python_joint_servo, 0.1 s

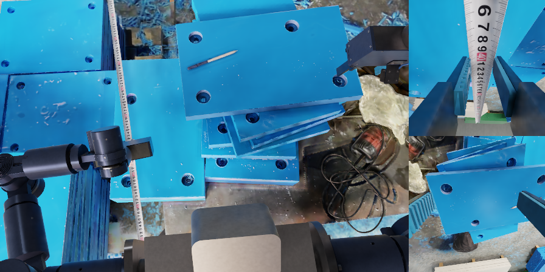R joints 55 71 145 64 142 -91 35, 377 -309 585, 16 15 -97, 0 99 15, 79. L joints 17 71 -9 -111 133 -101 -92, 392 256 172, 48 6 -88, -12 99 0, 21. Camera 45 33 1269, 30 -1 -95, -8 -100 -1
right.servo_j([0.959, 1.231, 2.527, 1.109, 2.475, -1.596, 0.604])
right.gripper.move(0.079)
left.servo_j([0.296, 1.241, -0.154, -1.932, 2.325, -1.758, -1.597])
left.gripper.move(0.021)

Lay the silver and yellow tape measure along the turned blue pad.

right.gripper.move(0.080)
left.servo_j([0.186, 1.270, -0.242, -1.907, 2.204, -1.825, -1.549])
left.gripper.move(0.012)
